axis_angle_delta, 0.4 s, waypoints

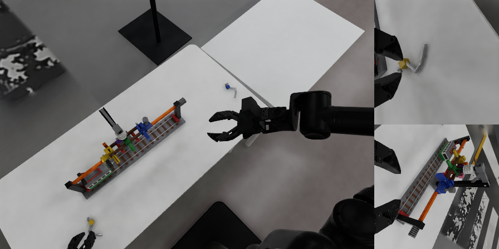R 414 -277 268, 65 50 -57, 61 -80 -1, 46. L 480 326 52, 47 -33 -82, 56 83 -1, 19. Camera 242 6 1053, 28 -27 -92, -69 -72 0

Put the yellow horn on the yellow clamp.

right position: 0.0 0.0 0.0; rotation: 0.58 -0.72 0.38 0.1; gripper: 4.6
left position: 1.1 1.0 -0.3; rotation: 0.08 -0.07 -0.99 24.7; gripper: 2.0
